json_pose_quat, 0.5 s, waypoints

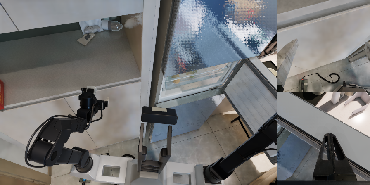R 347 -658 421, 64 -46 -62, -60 -80 -4, 0. L 292 291 324, 84 0 -54, 0 -100 0, 100. Camera -172 42 1098, 56 4 -83, 8 -100 1
{"right": {"position": [0.347, -0.658, 0.421], "rotation": [0.124, 0.849, -0.294, 0.420], "gripper": 0.000}, "left": {"position": [0.292, 0.291, 0.324], "rotation": [0.001, 0.877, 0.000, 0.481], "gripper": 0.100}}

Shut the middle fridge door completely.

{"right": {"position": [0.280, -0.783, 0.414], "rotation": [0.174, 0.818, -0.401, 0.374]}, "left": {"gripper": 0.101}}
